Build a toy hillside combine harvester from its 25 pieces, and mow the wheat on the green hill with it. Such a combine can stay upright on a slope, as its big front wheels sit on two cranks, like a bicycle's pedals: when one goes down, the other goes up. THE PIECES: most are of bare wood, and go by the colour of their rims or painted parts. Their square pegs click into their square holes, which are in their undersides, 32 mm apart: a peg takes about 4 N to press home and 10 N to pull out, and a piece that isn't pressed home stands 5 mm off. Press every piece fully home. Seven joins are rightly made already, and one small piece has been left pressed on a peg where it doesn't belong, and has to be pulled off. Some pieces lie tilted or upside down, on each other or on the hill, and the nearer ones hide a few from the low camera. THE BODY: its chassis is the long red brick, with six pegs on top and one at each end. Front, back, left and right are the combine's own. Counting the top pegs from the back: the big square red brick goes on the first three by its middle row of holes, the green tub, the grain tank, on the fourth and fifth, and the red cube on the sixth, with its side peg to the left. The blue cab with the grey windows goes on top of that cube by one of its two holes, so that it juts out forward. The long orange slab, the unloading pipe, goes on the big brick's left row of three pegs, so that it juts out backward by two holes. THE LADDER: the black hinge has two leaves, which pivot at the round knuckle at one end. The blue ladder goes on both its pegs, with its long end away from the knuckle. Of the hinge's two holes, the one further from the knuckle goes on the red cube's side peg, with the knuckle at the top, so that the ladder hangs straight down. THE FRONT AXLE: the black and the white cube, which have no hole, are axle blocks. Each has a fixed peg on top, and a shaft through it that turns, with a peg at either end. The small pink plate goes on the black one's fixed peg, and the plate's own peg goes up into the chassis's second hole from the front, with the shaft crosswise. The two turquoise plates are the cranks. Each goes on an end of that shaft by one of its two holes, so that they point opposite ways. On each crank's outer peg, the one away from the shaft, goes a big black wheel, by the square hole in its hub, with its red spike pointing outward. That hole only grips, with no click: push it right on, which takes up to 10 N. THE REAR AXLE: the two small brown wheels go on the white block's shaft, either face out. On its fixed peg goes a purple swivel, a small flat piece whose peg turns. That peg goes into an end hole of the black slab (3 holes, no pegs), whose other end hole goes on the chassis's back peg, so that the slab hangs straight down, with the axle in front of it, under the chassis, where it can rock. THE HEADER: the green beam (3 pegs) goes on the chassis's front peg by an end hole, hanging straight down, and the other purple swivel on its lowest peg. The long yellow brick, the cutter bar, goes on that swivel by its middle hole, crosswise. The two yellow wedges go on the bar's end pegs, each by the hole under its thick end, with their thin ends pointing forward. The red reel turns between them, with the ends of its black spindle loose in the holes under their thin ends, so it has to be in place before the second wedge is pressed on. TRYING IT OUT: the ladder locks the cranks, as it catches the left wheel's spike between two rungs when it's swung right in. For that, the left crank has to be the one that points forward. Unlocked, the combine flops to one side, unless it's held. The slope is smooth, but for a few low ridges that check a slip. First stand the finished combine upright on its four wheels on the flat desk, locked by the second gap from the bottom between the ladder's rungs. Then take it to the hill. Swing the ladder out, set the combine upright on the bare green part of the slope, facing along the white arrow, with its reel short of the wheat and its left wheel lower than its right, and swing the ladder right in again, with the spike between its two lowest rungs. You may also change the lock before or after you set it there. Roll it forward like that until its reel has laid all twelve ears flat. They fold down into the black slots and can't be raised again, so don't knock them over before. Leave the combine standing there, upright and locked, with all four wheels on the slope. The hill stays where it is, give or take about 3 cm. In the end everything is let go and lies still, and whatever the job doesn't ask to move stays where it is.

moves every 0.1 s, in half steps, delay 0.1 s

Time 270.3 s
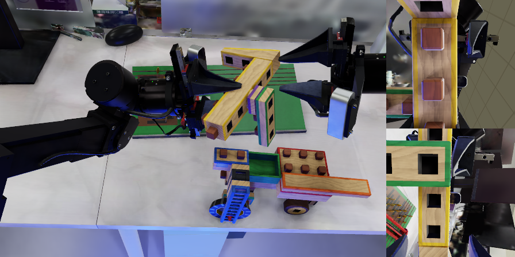C556 R542592340407529521474405518051 L526594331595474484477405520031

L500496502
hold
hold
hold
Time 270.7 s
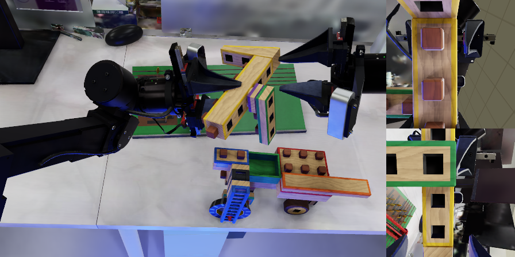C556 R542592340407529521474405518051 L526594331595473485476405519031

hold
R490504503
R480508505
R471510510
R471512512
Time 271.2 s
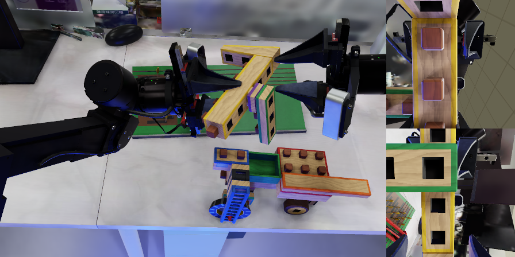C556 R540592340406528521475405518051 L526594331595473485476405519031

R475514514
R487510511
R489508509
R489508509
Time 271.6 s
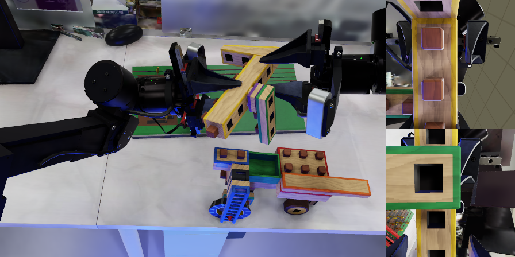C556 R535594341406528520475405518051 L526594331595473485476405519031

R487508509
R487508509
R491508509
R491508509
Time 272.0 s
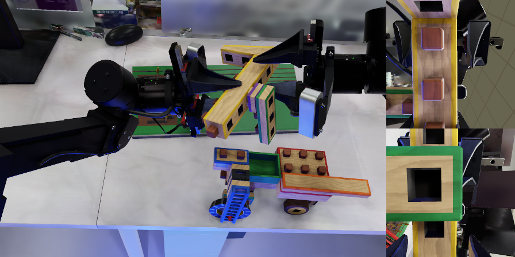C556 R533594342406528520475405518051 L526594331595473485476405519031

R491508509
R492508506
R496506506
R500504506502502498460
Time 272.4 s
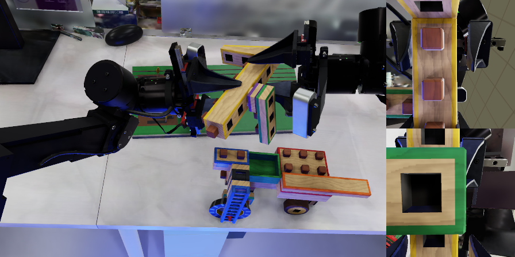C556 R531595342406528520475405518051 L526594331595473485476405519031

R500504504502502498460
R500504504502502498462
R500502504502502498469
R500502504502502498469
